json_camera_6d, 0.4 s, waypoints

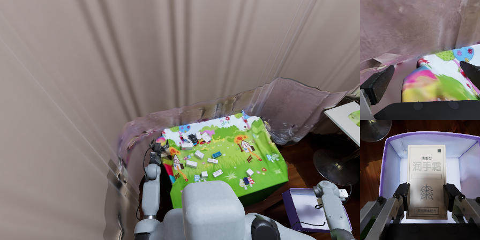R 950 533 1111, 52 55 65, -7 79 -61, 44. L -149 149 1335, 8 -59 80, 100 4 -7, 100. Camera 1290, -3 -62 -78
{"right": {"position": [0.950, 0.533, 1.111], "rotation": [0.851, -0.277, -0.447, -0.067, 0.786, -0.614], "gripper": 0.044}, "left": {"position": [-0.149, 0.149, 1.335], "rotation": [-0.012, -0.808, -0.589, 0.996, 0.039, -0.075], "gripper": 0.100}}

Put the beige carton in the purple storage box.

{"right": {"position": [0.991, 0.581, 1.180], "rotation": [0.853, -0.294, -0.432, -0.046, 0.782, -0.622], "gripper": 0.000}, "left": {"position": [-0.149, 0.149, 1.335], "rotation": [-0.012, -0.808, -0.589, 0.996, 0.039, -0.075], "gripper": 0.100}}
